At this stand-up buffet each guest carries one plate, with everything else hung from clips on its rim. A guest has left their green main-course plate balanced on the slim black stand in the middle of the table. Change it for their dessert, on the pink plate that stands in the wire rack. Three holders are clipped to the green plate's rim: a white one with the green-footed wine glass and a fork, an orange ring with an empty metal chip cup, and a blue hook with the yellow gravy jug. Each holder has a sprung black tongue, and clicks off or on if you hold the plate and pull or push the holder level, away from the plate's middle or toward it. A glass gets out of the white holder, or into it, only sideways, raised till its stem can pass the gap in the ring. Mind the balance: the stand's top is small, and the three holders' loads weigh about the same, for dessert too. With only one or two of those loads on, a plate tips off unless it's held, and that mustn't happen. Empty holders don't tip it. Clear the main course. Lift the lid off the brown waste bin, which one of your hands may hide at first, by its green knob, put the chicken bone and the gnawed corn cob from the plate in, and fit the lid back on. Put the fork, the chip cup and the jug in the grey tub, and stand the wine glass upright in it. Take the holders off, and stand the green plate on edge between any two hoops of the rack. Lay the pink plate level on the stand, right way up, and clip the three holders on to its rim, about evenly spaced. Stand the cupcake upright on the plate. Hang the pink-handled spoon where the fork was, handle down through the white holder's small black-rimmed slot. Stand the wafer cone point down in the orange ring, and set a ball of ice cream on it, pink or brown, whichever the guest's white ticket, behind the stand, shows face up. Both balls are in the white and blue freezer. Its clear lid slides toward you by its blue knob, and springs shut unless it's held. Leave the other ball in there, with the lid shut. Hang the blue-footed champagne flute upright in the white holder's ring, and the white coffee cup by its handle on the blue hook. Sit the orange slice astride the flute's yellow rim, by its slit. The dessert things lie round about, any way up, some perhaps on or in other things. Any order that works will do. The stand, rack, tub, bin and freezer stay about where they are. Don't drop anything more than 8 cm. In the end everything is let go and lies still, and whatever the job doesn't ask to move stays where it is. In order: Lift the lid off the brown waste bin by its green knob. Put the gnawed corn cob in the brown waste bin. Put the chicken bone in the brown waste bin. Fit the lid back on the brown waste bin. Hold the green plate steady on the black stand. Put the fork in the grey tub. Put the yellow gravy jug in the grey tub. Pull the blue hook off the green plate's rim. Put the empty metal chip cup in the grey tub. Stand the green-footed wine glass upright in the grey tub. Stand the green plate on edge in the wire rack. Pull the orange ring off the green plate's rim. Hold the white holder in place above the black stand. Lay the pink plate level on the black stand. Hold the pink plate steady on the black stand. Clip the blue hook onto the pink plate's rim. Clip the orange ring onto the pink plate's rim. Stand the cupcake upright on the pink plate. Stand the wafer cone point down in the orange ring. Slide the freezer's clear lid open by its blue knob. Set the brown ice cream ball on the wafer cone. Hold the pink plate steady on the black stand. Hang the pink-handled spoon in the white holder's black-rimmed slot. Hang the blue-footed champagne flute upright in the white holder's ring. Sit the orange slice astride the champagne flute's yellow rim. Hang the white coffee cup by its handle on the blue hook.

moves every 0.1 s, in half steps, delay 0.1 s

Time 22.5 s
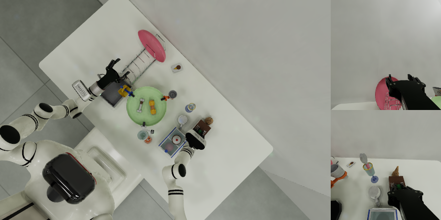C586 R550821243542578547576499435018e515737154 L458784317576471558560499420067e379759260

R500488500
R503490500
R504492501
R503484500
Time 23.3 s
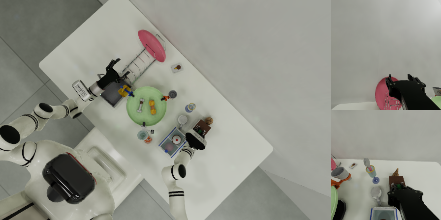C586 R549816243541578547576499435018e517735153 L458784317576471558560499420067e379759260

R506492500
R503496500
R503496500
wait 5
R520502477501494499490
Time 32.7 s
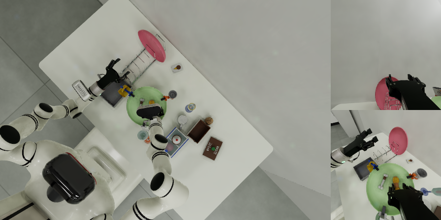C586 R491808271493587548598498518037e505690203 L458784317576471558560499420067e379759260

R494516506
R497512503
R496506504501500501484e503508500
R497504503501500501484
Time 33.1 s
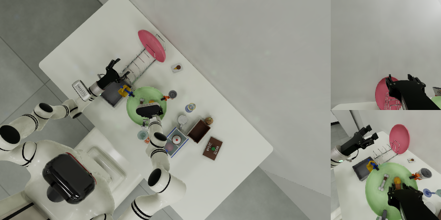C586 R490811273492587549598499518032e503692205 L458784317576471558560499420067e379759260

R501504499500500500475
R503502500500500500484
R501502499500500500487
R500502500499500499487
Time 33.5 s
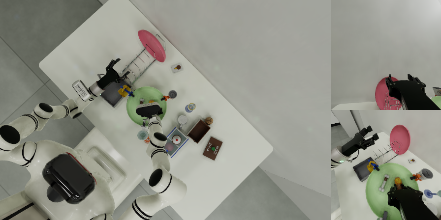C586 R490811273491587549598499518021e504693205 L458784317576471558560499420067e379759260

R501502499499500499487
R500490497
R501480499
R503458503
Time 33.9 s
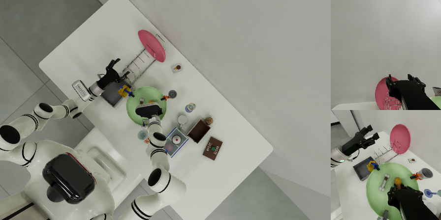C586 R490810272492587548598499519021e503691206 L458784317576471558560499420067e379759260

R499440507
R499446510
R499460510
R497480506
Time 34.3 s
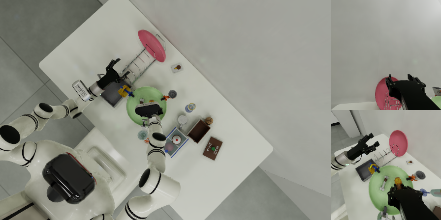C586 R490801272492587548598499518021e497682207 L458784317576471558560499420067e379759260

R497490506
R500496503
R500496503
R500496503
R500496503
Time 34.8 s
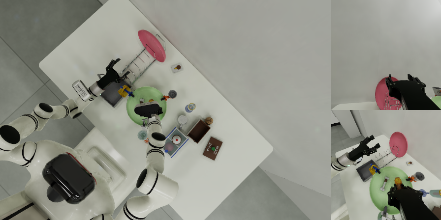C586 R490800272492587548598499519021e496680207 L458784317576471558560499420067e379759260

hold
hold
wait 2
R518500490500508500490
R537502483500516500490
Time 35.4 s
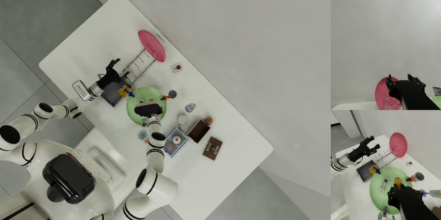C586 R490799273492587549598499518021e498681205 L458784317576471558560499420067e379759260

R561506470499524501490
R572506465499526501490
R569504465499526499490
R568510466499526499490
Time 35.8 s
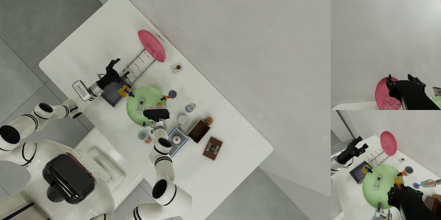C586 R500800268499587549600500503021e508683198 L458784317576471558560499420067e379759260

R569516465499526499490
R566516465499524499490
R561518467500524500490
R562524466499526501490
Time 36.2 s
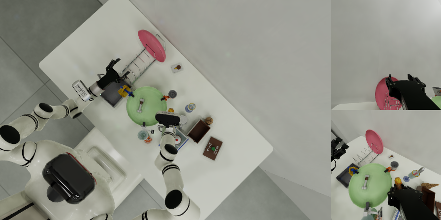C586 R513803261508587548599500485021e515688190 L458784317576471558560499420067e379759260

R561526467497524500490e514518483
R561524470499524499490
R561524467499524499490
R559526466499524499490
